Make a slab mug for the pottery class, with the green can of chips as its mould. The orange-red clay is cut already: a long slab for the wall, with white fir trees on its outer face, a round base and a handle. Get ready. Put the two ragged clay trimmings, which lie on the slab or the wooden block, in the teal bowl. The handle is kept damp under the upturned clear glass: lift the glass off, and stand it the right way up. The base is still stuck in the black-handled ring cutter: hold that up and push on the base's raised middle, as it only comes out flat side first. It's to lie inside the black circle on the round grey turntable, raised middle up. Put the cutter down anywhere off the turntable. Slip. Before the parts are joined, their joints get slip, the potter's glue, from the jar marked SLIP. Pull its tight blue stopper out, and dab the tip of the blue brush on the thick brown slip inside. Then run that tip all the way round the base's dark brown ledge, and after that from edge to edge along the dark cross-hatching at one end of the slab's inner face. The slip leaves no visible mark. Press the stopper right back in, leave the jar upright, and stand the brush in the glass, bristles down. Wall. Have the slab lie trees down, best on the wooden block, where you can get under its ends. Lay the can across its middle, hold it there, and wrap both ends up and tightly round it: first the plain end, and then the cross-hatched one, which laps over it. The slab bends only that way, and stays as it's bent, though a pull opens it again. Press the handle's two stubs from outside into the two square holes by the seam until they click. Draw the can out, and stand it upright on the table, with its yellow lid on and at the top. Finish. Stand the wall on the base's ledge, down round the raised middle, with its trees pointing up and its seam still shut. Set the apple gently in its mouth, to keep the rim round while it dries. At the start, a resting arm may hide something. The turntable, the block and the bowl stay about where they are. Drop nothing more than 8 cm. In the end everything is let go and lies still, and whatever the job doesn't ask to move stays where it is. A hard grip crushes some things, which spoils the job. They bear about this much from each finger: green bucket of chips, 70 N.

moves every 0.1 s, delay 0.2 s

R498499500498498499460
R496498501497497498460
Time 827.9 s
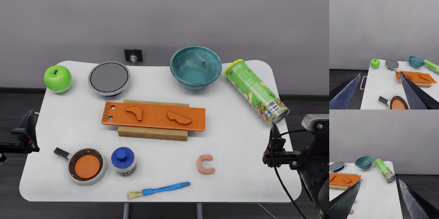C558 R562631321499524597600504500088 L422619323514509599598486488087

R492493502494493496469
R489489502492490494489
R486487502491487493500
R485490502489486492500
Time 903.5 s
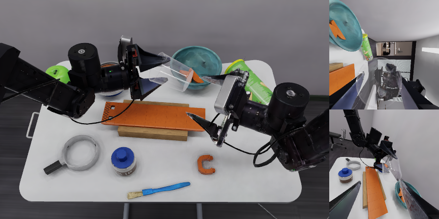C558 R514634339412511546542470586087 L497631362595506530507400497071

R476527481492495499500 L496505512507501513490
R485516489494498499500 L496503508505500509490
R485517490494498499500 L496505507504500509490
R482522487493497499500 L497505507505501510490
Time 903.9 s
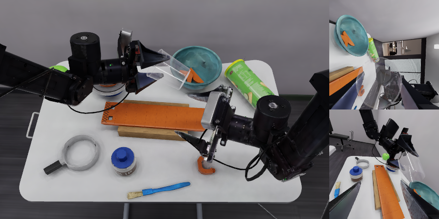C558 R506642332409515539535476591087 L495633365594516531520403490071

R477527482491496499500 L496504510507501512490
R485517489494498500500 L497502507505501508490
R485516489495498500500 L497503506505502508490
R481520487494497500500 L497503507505502509490
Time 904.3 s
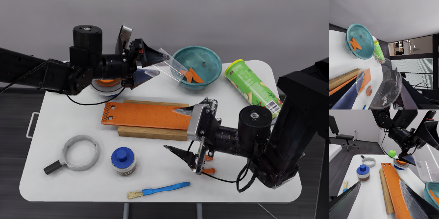C558 R500649326408519533531484594087 L495635368591526532532407484071

R476526481492495499500 L496503510506502511490
R486517489494498499500 L497503506504501508490
R486517489494498499500 L496504506504501509490
R482521487493497500500 L496505507505502511490
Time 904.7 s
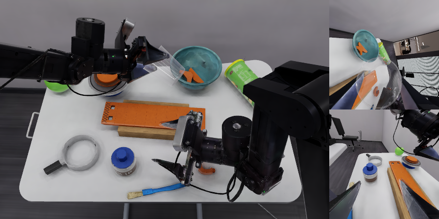C558 R493656321406522527526490596087 L494636371588534533542412477071

R479525482492496499500 L497504509506502511490
R484519486493497499500 L496506510508502514490
R487515490495498499500 L495510512508502516490
R494510494497499499500 L494511515509502519490
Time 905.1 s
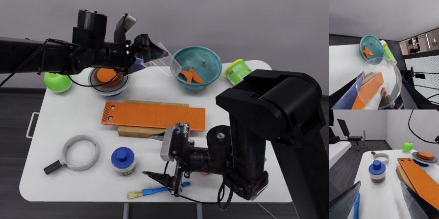C558 R486663316405525521521498598087 L493636375583543536553421470071

R498506497 L494512516510502519490
R501503499 L493512515510501519490
R501503499 L493512515510501519490
R501503499 L493511516510501520490
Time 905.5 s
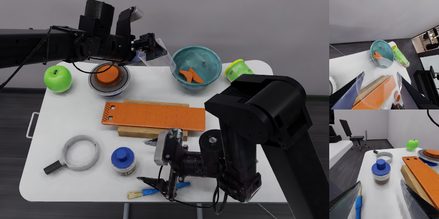C558 R483666314405525518519500598087 L491639381572555541569440460071

R501503499 L493510517510501520490
R501503499 L493510517510501520490
R501503499 L492510517510501519490
R501502499 L492511517510500519490
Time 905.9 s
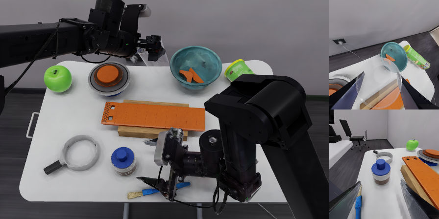C558 R483666314405525519519500598087 L489642387558565549581464453071

R501503499 L492511516510500518490
R501503499 L494516512507500514490
R501503499 L496519508505500509490
R501503499 L498514505503500505490
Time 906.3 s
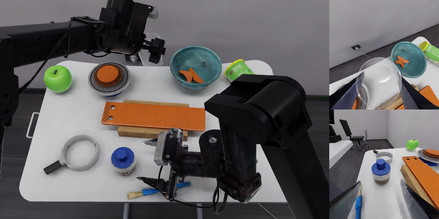C558 R483666314405525519519500598087 L487647392543570557586489450071

R501503499 L499511503
L500510501
R501502499 L500512501
L500512500
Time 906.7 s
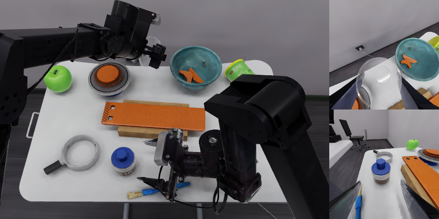C558 R483666314405526519519500598087 L487651394539570560586496449071

L500511500
L500507501
L500507501
L499508501
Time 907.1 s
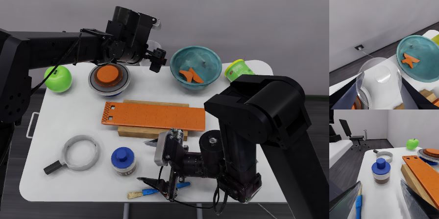C558 R483666314405526519519500598087 L487655393539570560586496449071

L499508500
L499506500
L499503501
L499502501
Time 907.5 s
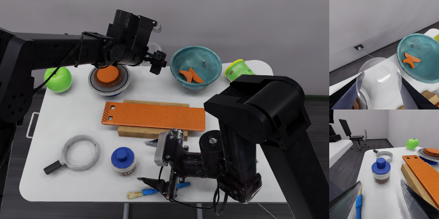C558 R484666314405526519519501598087 L487657393539570560586496449071

L499502501
L499502501
L499502501
L499502501
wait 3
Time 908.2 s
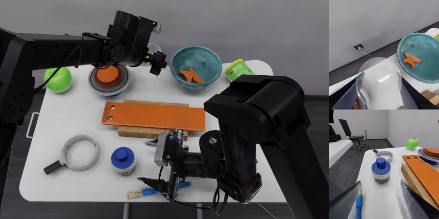C558 R484666314405526519519501598087 L487658393539570560586496449071

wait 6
L500501499
L500502499
L500505499
L500507499
L500508500
L500508500
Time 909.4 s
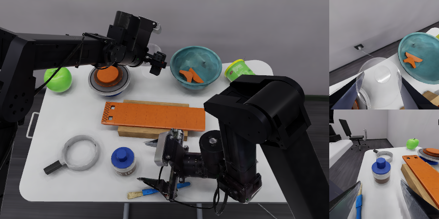C558 R484666314405526519519501598087 L487658393538570560586496449071

L500508499
L501508499
L501508499
L501508499
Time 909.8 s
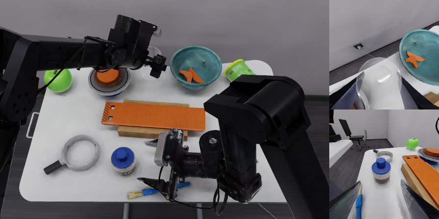C558 R484666314405526519519501598087 L487661393538571560586496449071

L500508499
L501508499
L500509499
L500511497
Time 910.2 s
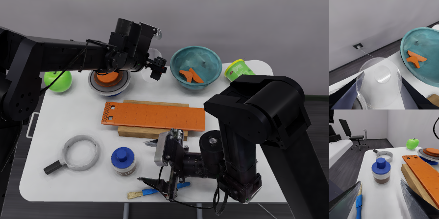C558 R484666314405526519519501598087 L487663394539570560586496449071

L499512496
L498513495
L498513494497500501490
L498513493496500501490
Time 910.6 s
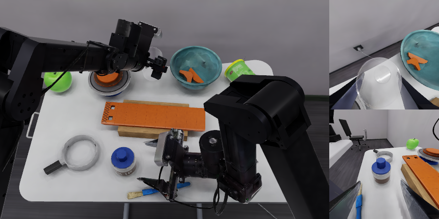C558 R484666314405526519519501598087 L487663395539568562586497449071

L497512493496500501490
L497513492496500501490
L497513492496500501490
L497513493496500501490
L500500500500500500490
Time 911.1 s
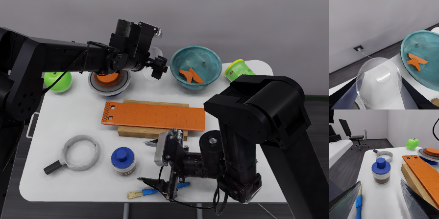C558 R484666314405526519519501598087 L488663395540567562586497449071

hold
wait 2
L500502499499500500517
L500502499500500500517
L499502499499500500513
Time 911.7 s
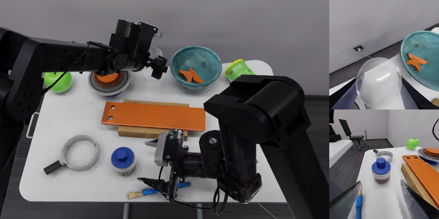C558 R484666314405526519519501598087 L488663395540567563586497449072

L499504497
L498505496
L499506496
L499506496
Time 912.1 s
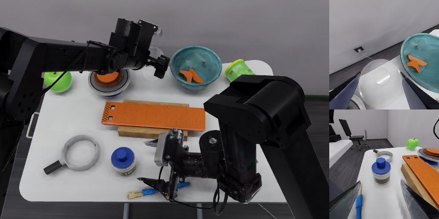C558 R484666314405526519519501598087 L488662396540566564586497449086

L499506496
L499506495
L498506495
L499506496
L497498493
L494491489
L490476481499501501500
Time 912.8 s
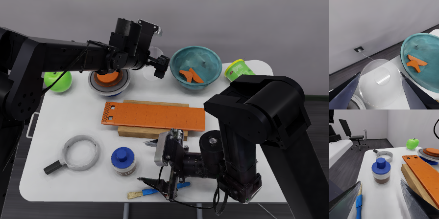C558 R484666314405526519519501598087 L488662396540566563586497449086

L488463476500503500500
L487469469500508500500
L487482464499513500500
L491496473498511501500
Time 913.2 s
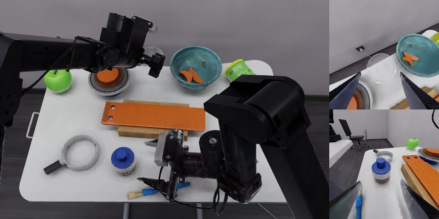C558 R484666314405526519519501598087 L484652389541566563585497447086

L493500473499514501500
L492502466499518501500
L495501472500515500500
L495500472500515500500
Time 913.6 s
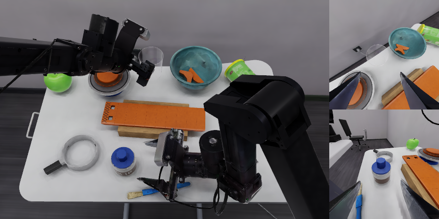C558 R484666314405526519519501598087 L480649378550568555576497435086

L493501465500518500500
L495501471500515500500
L493502470499516500500
L492503464499519500500
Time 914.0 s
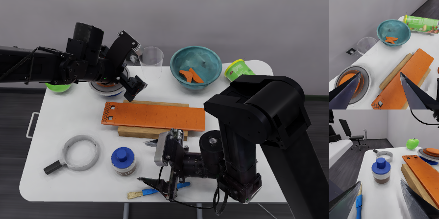C558 R484666314405526519519501598087 L477649368559567545563497422086

L494503469498516500500
L494503468499516500463
L492503462499519500463
L494503467498516500475
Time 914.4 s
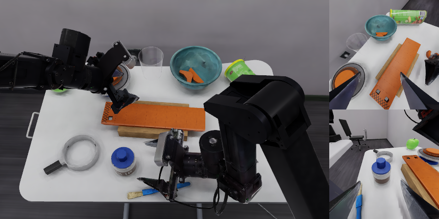C558 R484666314405526519519501598087 L474649359566567534547498412080

L493503466498516500494
L492503461498519500500
L494502466498516500500
L493503465498516500500
